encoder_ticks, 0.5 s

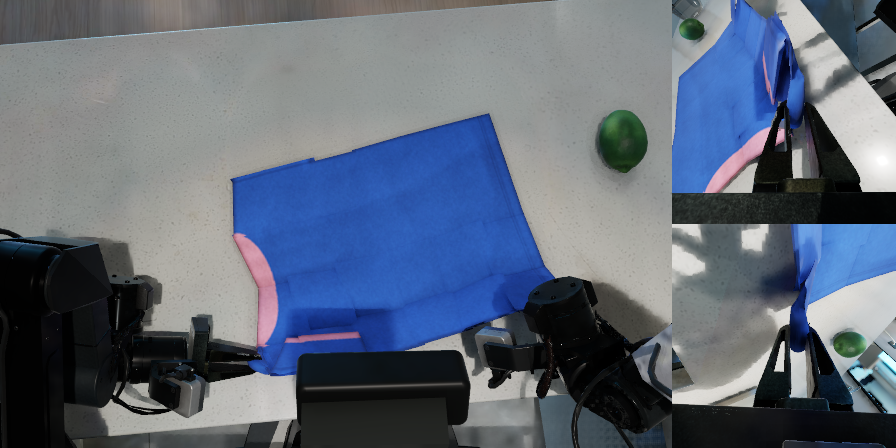R joints 31 100 -13 -39 -24 -78, 259 -242 95, 49 -5 -87, 86 18 48, 12. L joints -9 132 -11 -67 -66 100, 199 136 72, -1 -95 -32, -86 17 -48, 12. Camera 141 30 1014, 25 0 -97, -1 -100 0
2403,3187,1896,1610,1774,1161,12,1951,3547,1922,1281,1303,3185,12

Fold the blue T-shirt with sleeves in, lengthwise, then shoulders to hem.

2418,3232,1976,1487,1764,1171,0,1930,3588,1959,1209,1321,3217,0
